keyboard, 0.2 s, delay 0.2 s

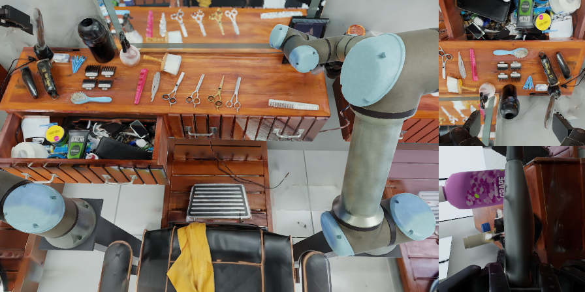R 489 794 736, 91 40 4, -41 90 17, 35. L -487 502 552, 2 88 48, -100 0 3, 88. Camera 925, 2 90 44, 100 -2 0

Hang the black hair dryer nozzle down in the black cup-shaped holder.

R> d1 f7 w2 x35
